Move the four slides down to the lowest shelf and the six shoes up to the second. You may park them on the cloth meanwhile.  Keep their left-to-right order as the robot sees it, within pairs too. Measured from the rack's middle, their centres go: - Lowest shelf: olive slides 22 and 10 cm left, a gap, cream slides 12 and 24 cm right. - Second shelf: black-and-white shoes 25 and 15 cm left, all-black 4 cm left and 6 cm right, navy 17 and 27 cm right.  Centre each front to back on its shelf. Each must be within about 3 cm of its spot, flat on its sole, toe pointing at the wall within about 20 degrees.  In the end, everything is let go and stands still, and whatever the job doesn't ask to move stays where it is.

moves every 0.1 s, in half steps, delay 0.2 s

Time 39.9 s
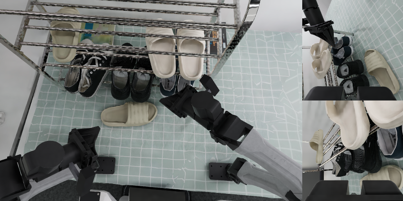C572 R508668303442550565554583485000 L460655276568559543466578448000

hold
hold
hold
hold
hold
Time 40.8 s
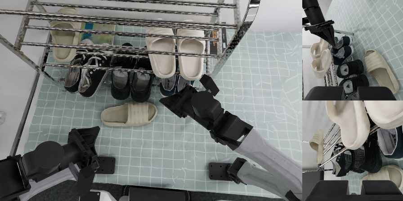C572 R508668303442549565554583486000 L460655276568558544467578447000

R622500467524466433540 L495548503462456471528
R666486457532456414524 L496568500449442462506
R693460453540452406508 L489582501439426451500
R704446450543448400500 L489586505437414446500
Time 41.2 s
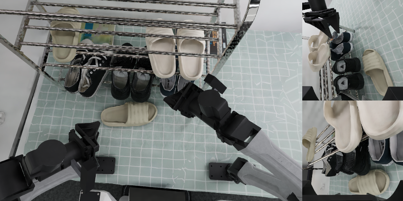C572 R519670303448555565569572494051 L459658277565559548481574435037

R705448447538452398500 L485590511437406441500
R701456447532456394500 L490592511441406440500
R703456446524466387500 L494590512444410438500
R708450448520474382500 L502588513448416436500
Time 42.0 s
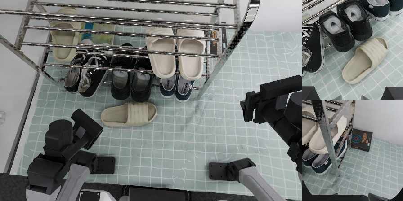C572 R580649297490559580596484523056 L447687282532569565582514444035

R538488487496494473500 L498588534454420422500
R516492488495494485500 L496584537460420419500
R509492487497496488500 L495578536466428423500
R503492488497496493500 L494572534472436427500
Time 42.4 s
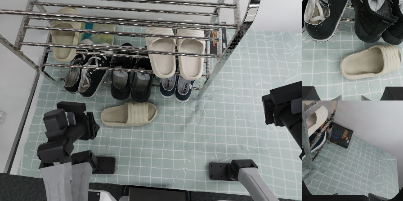C572 R593645296506558581590462520056 L443702286526578557596473493035

R502492486497496495500 L495552522482454447500
R503492488497496495500 L497534512490470465500
R500492487497496495500 L503516507500488480500
R501494488496496495500 L505506506506494488500
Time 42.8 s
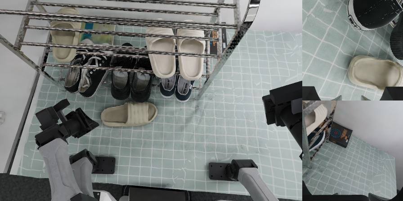C572 R594645296506558581590461521056 L440714288532581549578448534035

R501494488496496495500 L508506503505498491500
R500492487496496495500 L509508500505498491500
R500492487 L509508500503498492500
R500490487 L509508500503498492500
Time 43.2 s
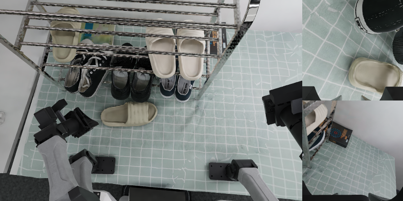C572 R594645296506558581589461521056 L440714289533580550575446537035

R500490487 L508508498503498492500
R500490487 L508508498503500492500
R500490487 L508510498503500492500
R500490487 L508510498503500492500
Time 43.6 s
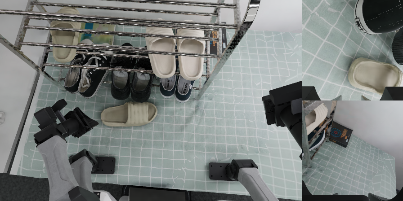C572 R594645295506558581589461521056 L440714289533580550575445537035

R500490487 L508508498504500494500
R499492489 L508508498504500494500
R499498494 L508508498504500494500
R500502496 L508508498504500494500
L508508498504500494500
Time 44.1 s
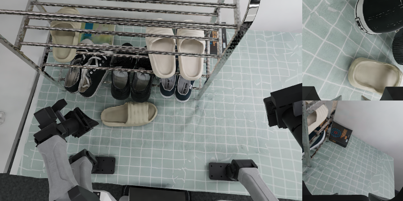C572 R594643294506558581589459522056 L440714289534580550575445537035

L508508498504500494500
L506506499
L503502501
hold
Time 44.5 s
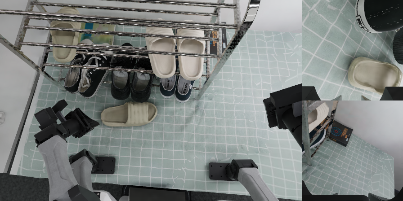C572 R594644293506559581588459523056 L440715289535579550574444537035

hold
hold
hold
L497514512502498504500
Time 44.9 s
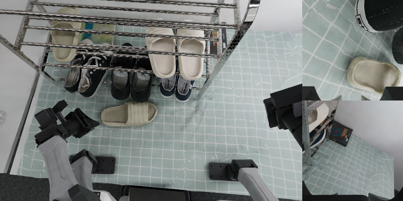C572 R594643293506559581588459523056 L441715289536578551573443537035

L494526525503494505500
L498536538503494505500
L502542550501494506500
L503544549501494506500
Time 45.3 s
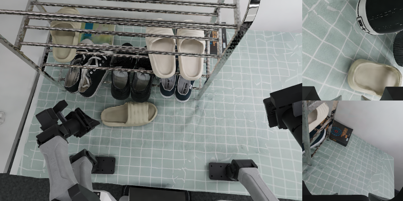C572 R594644294506559581588459523056 L441717291535577553573442536035

L503546545499492507500
L504542536499492507500
L504534531501494506500
L500522524501496506500
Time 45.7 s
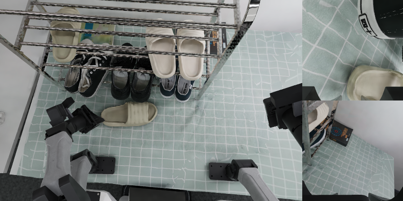C572 R594644294506559581588459523056 L444724295537578551573442536035

L498510519500498504500
L497506512
L498508505
L498508505497500504493
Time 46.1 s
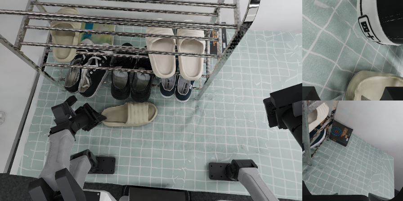C572 R594644294506559581588459523056 L445727298536577552573442536035

L499508503495500504493
L498506501495500504487
L498504501495500504487
L498506501495500504488
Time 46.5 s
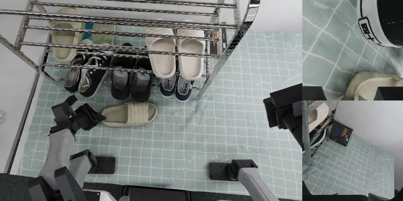C572 R594644294506559581588459523056 L445727298536577552573441536024

L498506501495500504489
L498506501495500504490
L497506499495500504491
L497504499495500504494
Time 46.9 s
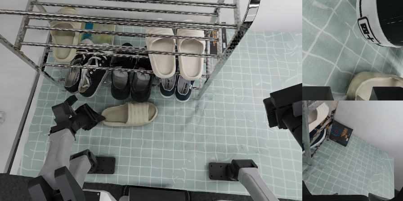C572 R594644294506559581588459523056 L445727298537577552573441536015

L497504499495498504495
L497504499495498504490
L496504500496498506490
L495504498496500506490
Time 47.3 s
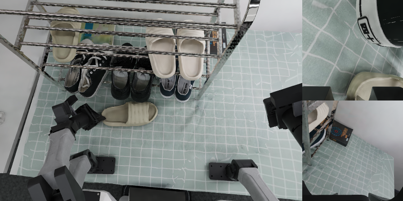C572 R594644294506559581588459523056 L445727299537577552573441536015

L495504498496500506490
L495504498496500506490
L495504498496498506490
L495504498496500506490
L495504498496500506490
L495504498496498506490
L495504498496500506490
L495504498496500506490
L495504498496500506490
L495504498496498506490
L495504498496498506490
L495504498
L495504498
L495504498
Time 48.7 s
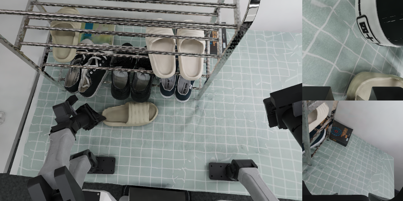C572 R594644294506559581588459523056 L446727298537577552573441536015

L495502498
L495502498
L496502500
L495502498
L495502498
L495502498
L495502498
L495502498
L508510483491496500490
L520516466485492496490
L533516462483486497490
L542516458481484498490
L558510473490482498490
L566506491498480496490
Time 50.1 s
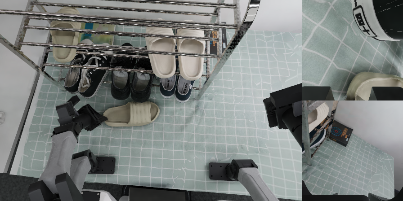C572 R594644294506559581588459523056 L449727297535578552573443538015

L577504495502480495490
L580502502504480494490
L586498504502480495490
L592492507501482493490
